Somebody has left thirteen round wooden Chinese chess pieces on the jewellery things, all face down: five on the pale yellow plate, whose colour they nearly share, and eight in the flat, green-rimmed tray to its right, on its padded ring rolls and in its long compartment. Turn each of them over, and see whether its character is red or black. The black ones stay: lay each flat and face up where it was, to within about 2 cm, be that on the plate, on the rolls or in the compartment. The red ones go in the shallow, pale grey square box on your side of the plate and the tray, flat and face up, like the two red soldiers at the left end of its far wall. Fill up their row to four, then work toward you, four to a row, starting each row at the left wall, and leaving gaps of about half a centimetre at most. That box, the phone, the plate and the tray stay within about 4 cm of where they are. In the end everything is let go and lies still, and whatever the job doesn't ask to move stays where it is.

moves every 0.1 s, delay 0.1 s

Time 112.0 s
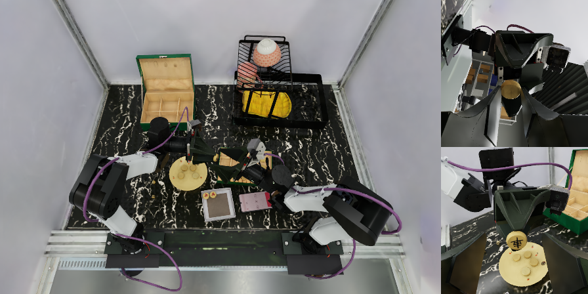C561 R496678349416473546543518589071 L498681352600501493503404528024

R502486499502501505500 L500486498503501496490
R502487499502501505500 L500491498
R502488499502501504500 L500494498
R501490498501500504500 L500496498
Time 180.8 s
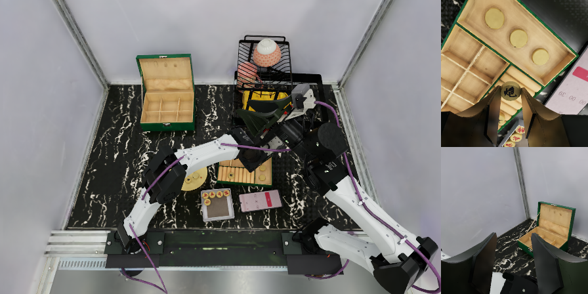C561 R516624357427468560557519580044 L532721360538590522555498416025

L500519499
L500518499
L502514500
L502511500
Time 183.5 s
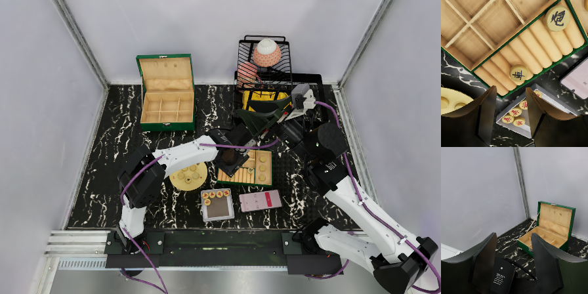C561 R516624357427468560557519580044 L502720357523594524578497437037

L423488508503466499500
L432493507502469499500
L455502506503478499500
L472510505503485498500
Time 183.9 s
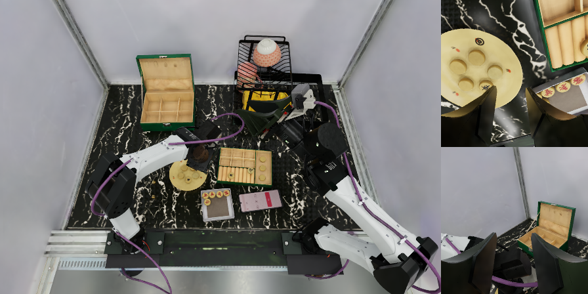C561 R516624357427468560557519580044 L479720358513595528593498464037

L487513505504492498500
L494511506505495498500
L497503509505496497500
L497499509505496498500
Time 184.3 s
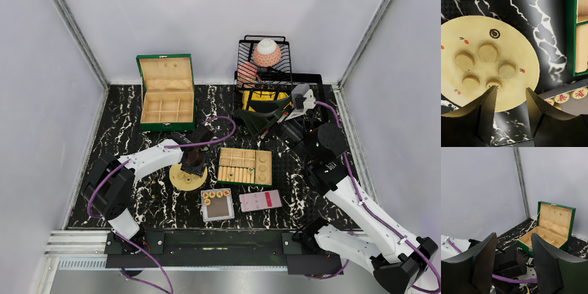C561 R516624357427468560557519580044 L477725357513595529594498467037

L496497508504496499500
L495497506503496499500
L494497504502496500500
L493497504502496500500
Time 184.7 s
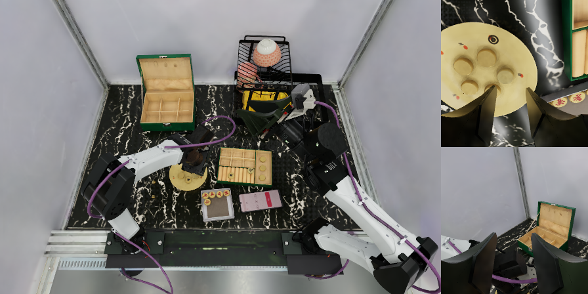C561 R516624357427468560557519580044 L478725358514594531594497467037

L494497503502497500500
L495497503502497500500
L498495502
L500494502
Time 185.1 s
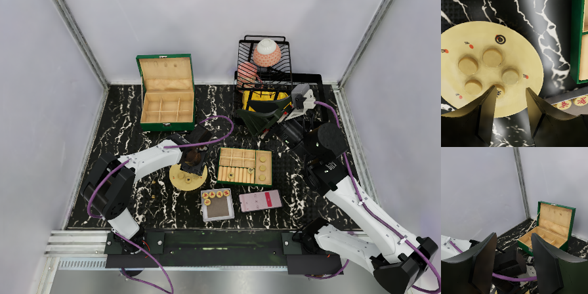C561 R516624357427468560557519580044 L476726359511594531595498470037

L501495501
L501497501
hold
hold
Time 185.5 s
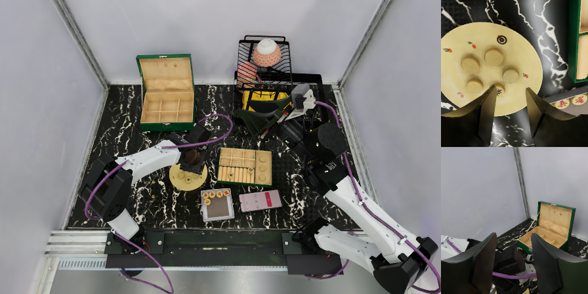C561 R516624357427468560557519580044 L476724359512594533596498471037

hold
L500505500
L500508501
L499515501
L498522500
L499524500
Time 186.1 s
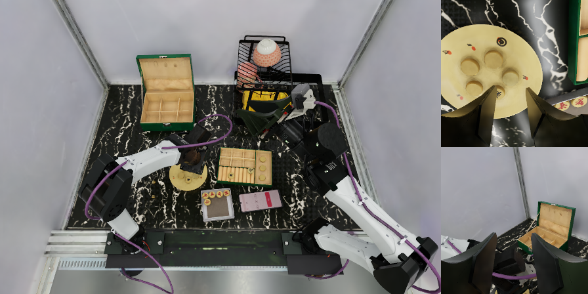C561 R516624357427468560557519580044 L476726359513593534596497471037

L500523500
L501520501
L500517500
L500513499
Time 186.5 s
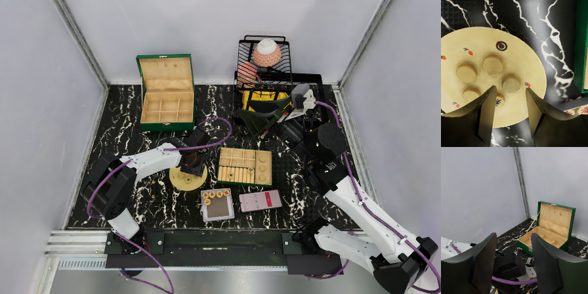C561 R516624357427468560557519580044 L476729360513593535596497471037

L499511499
L499510498498501502500
L498511498497501502500
L498511497497501502500
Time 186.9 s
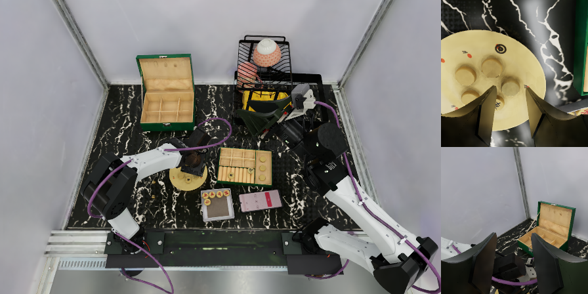C561 R516624357427468560557519580044 L476730360514593535596497471037

L498510497497501502500
L499505498
L499504497
L499503497
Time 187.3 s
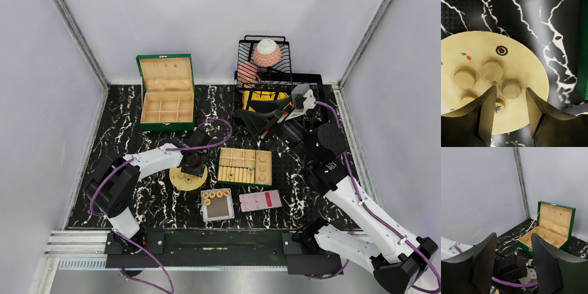C561 R516624357427468560557519580044 L476732360513593534596498471037

L499503497
L499503497
L499503497
L499503497
L499503497
L499503497
L500503497
L500503497
L499502497
L500502497
L499503497
L500502497
L500502497
L499502497499500500479
L500502497499500500479
L499502497499500500485
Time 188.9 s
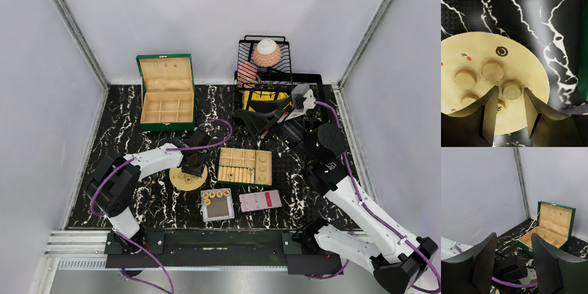C561 R516624357427468560557519580044 L476732360512593534596498471024

L500500498499500500492
L500500498499500500492
L500500498499500500492
R499505499500499500527 L500492499
R498510497500499500527 L500484499
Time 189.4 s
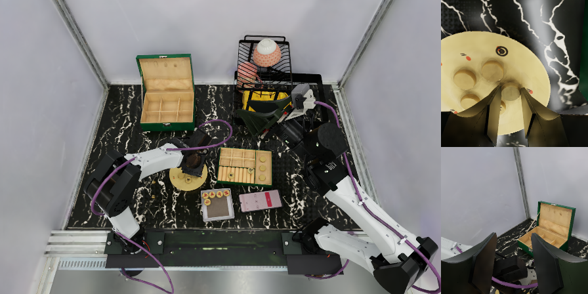C561 R516624357427468560557519580052 L476732360512593533596498471024

R495525494500497500519 L500471499
R493535490501496500500 L500460499
R489546485502494501500 L505454504500500494490
R486550481503492502500 L509452507501499489490
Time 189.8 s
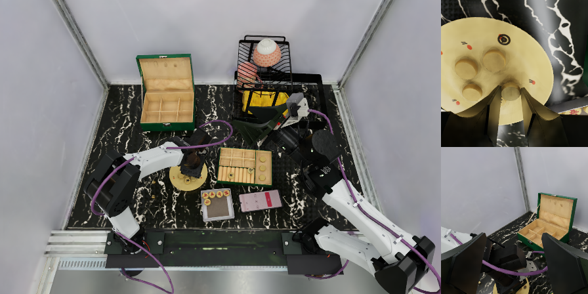C561 R515638356425472560556521580071 L475730357510596527596499470024

R485551480504492503500 L513448506496498477490
R486548479505492505500 L516444504491498467490
R487544479506492506500 L522434502485497455490
R486544481506493506500 L528425499481498446490
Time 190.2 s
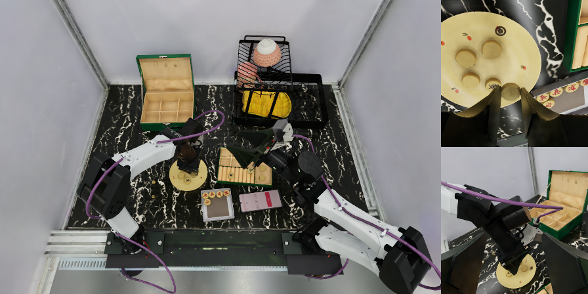C561 R510661350420475554550521584071 L475721358529594518594475478024

R488535484506494506500 L534418495478499439490
R490525485507494506500 L537413491477500435490
R495505489508496508500 L538410489476501433490
R497493492508497508500 L537408488475500432490
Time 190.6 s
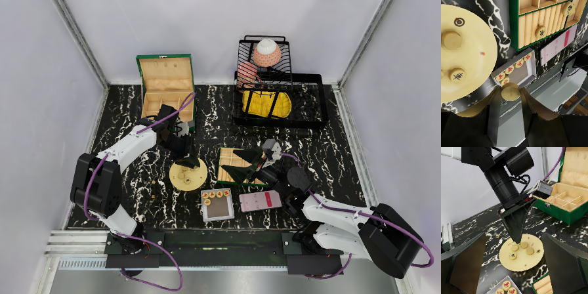C561 R507678346417476550545522586071 L481705357573569501569427497024

R496486495507498507500 L534413489477500436490
R495486497506499506500 L529420489478500440490
R486492501503499503500 L527424491486502451490
R479496506502499502500 L527422493495502458490
